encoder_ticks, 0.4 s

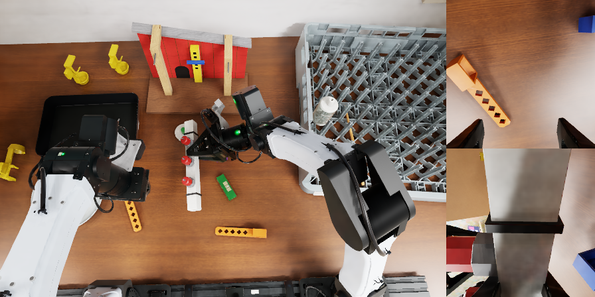R joints 27 118 72 -7 -62 41, 329 89 103, -16 91 -38, 3 -38 -92, 24. L joints -1 78 58 -63 7 4, 242 218 122, 10 -14 -99, -12 -98 13, 53. Camera 70 27 792, 36 -1 -93, -4 -100 0
2360,3391,2862,1966,1345,2518,24,2035,2935,2705,1327,2130,2092,53

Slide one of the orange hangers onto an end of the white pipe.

2360,3391,2862,1966,1345,2518,12,2073,2989,2663,1360,2073,1949,54
